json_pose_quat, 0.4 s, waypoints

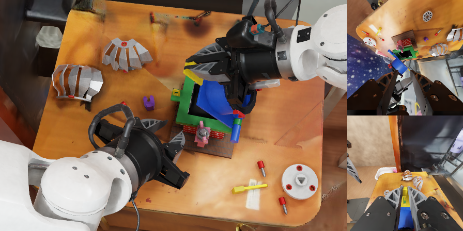R 479 -27 217, 20 83 -52, 97 -23 1, 12. L 365 16 230, 62 -44 -65, 57 82 -1, 29. Camera 95 19 924, 39 -1 -92, -2 -100 0
{"right": {"position": [0.479, -0.027, 0.217], "rotation": [0.302, -0.682, -0.544, -0.384], "gripper": 0.012}, "left": {"position": [0.365, 0.016, 0.230], "rotation": [0.400, 0.272, 0.866, -0.129], "gripper": 0.029}}

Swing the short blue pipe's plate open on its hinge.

{"right": {"position": [0.474, -0.055, 0.234], "rotation": [0.361, -0.637, -0.506, -0.456], "gripper": 0.000}, "left": {"position": [0.364, 0.016, 0.229], "gripper": 0.030}}
